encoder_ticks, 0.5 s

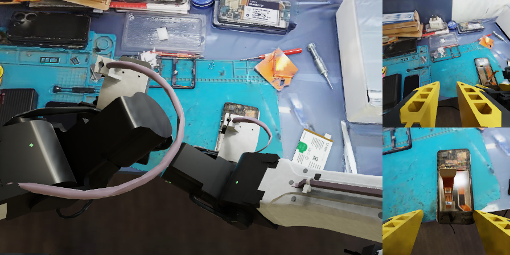R joints 64 93 45 -31 30 72, 199 -91 33, 52 -7 -85, -19 -98 -3, 85. L joints -61 76 53 -33 -33 -37, 238 68 169, 71 -16 -69, -22 -97 -1, 28. Camera 2 0 702, 37 -4 -93, 2 -100 5
2774,3111,2558,1697,2393,2871,85,1351,2910,2652,1677,1675,1624,28

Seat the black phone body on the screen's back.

2764,3133,2541,1703,2378,2858,86,1351,2910,2652,1677,1675,1624,28
